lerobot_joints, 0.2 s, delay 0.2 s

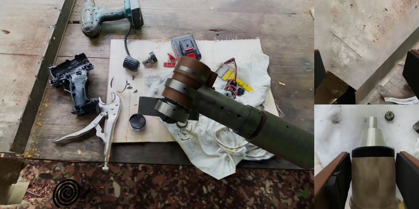R joints -50 92 38 -73 7 89 70, 467 -69 34, 42 -5 -91, -14 -99 -1, 38. L joints -115 -108 74 -120 24 121 -26, 459 443 165, 28 0 -96, 62 -77 18, 72. Camera 226 -21 599, 40 -3 -91, -4 -100 2
{"right_j1.pos": -50.3, "right_j2.pos": 91.6, "right_j3.pos": 38.0, "right_j4.pos": -73.3, "right_j5.pos": 7.2, "right_j6.pos": 89.4, "right_j7.pos": 69.7, "right_grip.pos": 53, "left_j1.pos": -114.5, "left_j2.pos": -107.6, "left_j3.pos": 74.5, "left_j4.pos": -119.8, "left_j5.pos": 24.2, "left_j6.pos": 120.7, "left_j7.pos": -25.7, "left_grip.pos": 100}

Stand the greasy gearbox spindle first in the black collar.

{"right_j1.pos": -46.7, "right_j2.pos": 95.0, "right_j3.pos": 43.2, "right_j4.pos": -77.8, "right_j5.pos": 11.4, "right_j6.pos": 99.3, "right_j7.pos": 72.6, "right_grip.pos": 37, "left_j1.pos": -114.5, "left_j2.pos": -107.6, "left_j3.pos": 74.5, "left_j4.pos": -119.8, "left_j5.pos": 24.2, "left_j6.pos": 120.7, "left_j7.pos": -25.7, "left_grip.pos": 100}
